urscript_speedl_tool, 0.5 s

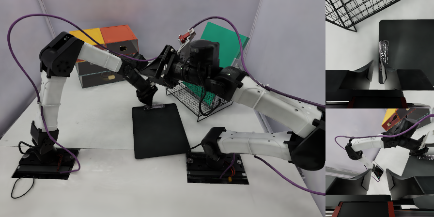R -44 339 567, -79 11 60, 47 74 48, 50. L -61 613 766, 61 78 11, 16 1 -99, 23. Camera 637, 0 65 76, 100 0 0

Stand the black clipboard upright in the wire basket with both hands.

speedl(in_tool([0.000, 0.000, 0.000, 0.00, 0.00, 0.00]), a=5) # right
rq_move(117) # right
speedl(in_tool([0.018, -0.002, -0.025, 0.00, 0.01, 0.00]), a=5) # left
rq_move(255) # left
